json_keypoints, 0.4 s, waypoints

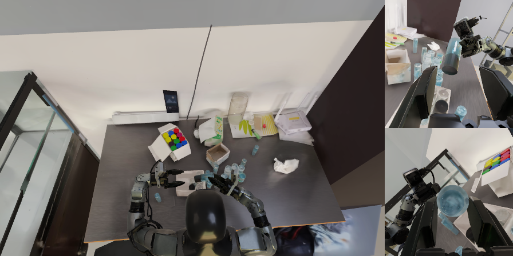R 267 -39 200, 52 84 16, 67 -29 -68, 31. L 262 88 215, 7 -100 -2, -97 -7 24, 50. Camera -84 49 1092, 57 -1 -82, -3 -100 0
{"right": {"points": [205.0, -139.4, 181.1, 250.2, -31.2, 217.4, 284.6, -45.9, 182.3]}, "left": {"points": [253.8, 207.6, 217.2, 228.2, 85.4, 223.4, 296.2, 90.5, 206.9]}}

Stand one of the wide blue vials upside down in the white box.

{"right": {"points": [204.0, -129.7, 173.0, 255.7, -31.0, 221.7, 281.8, -38.3, 193.0]}, "left": {"points": [264.4, 199.2, 218.4, 233.6, 78.2, 224.5, 302.1, 80.3, 210.0]}}
